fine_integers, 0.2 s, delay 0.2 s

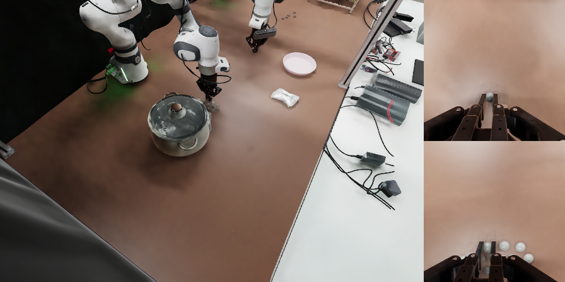R 434 -465 22, 0 0 -100, 100 -5 0, 15. L 467 -1 24, 0 0 -100, -69 -72 0, 14. Camera 857 -1143 855, -28 47 -84, 85 52 0
43359,-46519,2204,22723,21680,18,1466,46657,-119,2394,29147,-11702,-52,1434

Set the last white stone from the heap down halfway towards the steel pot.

43254,-46541,1604,22716,21681,31,284,46524,-22,1600,29142,-11718,-44,307
